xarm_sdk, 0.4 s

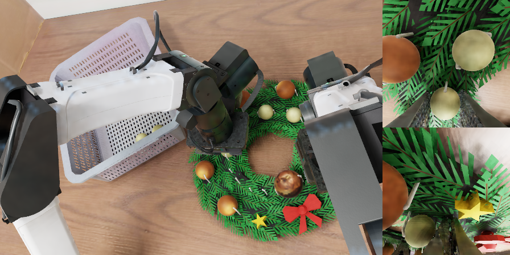R 265 -81 31, -5 37 -93, -92 -37 -10, 0. L 313 83 36, 4 11 -99, 4 -99 -11, 28. Camera -2 -201 699, 43 44 -79, 21 -90 -39
right.set_servo_cartesian([265.2, -80.8, 30.9, -173.7, 21.1, -65.8])
right.set_gripper_position(0)
left.set_servo_cartesian([312.6, 83.0, 35.8, -173.5, -2.4, 2.0])
left.set_gripper_position(260)

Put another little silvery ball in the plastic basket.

right.set_servo_cartesian([257.5, -87.6, 17.2, -176.0, 19.8, -66.5])
left.set_servo_cartesian([315.7, 80.2, 52.2, -174.6, -2.5, 2.3])
left.set_gripper_position(199)
